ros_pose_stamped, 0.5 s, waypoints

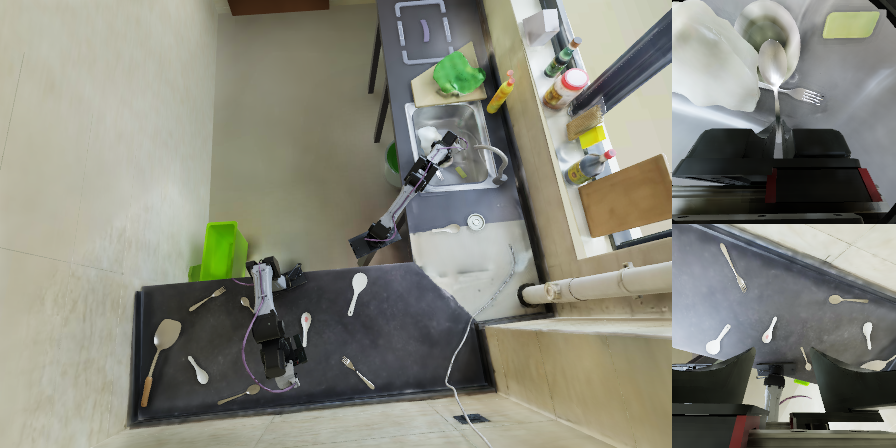R 273 -277 324, 50 -2 -87, -3 -100 0, 87. L -249 709 -99, -5 33 -94, 99 12 -1, 8. Camera 242 -78 1632, -23 11 -97, 42 91 0
right_pose: {position: {x: 0.2732, y: -0.2772, z: 0.3241}, orientation: {x: 0.966, y: -0.015, z: 0.259, w: 0.005}}
right_gripper: {position: 0.0870}
left_pose: {position: {x: -0.2489, y: 0.7088, z: -0.0989}, orientation: {x: -0.654, y: -0.738, z: -0.108, w: 0.127}}
left_gripper: {position: 0.0077}

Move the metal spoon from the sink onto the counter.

right_pose: {position: {x: 0.2732, y: -0.2771, z: 0.3241}, orientation: {x: 0.965, y: -0.015, z: 0.260, w: 0.005}}
left_pose: {position: {x: -0.2436, y: 0.7326, z: -0.0805}, orientation: {x: -0.658, y: -0.730, z: -0.120, w: 0.140}}
left_gripper: {position: 0.0000}
